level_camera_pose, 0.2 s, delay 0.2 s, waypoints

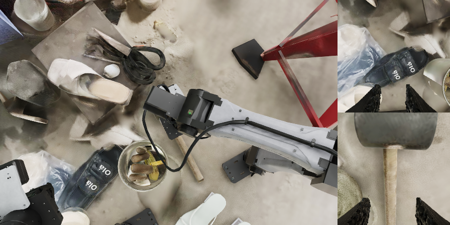R 26 677 87, -11 99 3, 89 8 46, 48. L -248 483 -75, -16 91 39, 92 -1 39, 27. Camera 782, 0 99 17, 100 0 0
R506669272489599503589508546048 L438621231484591539592499539027

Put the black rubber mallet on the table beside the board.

R503681273489599504588508546048 L438621231484591539593500538028
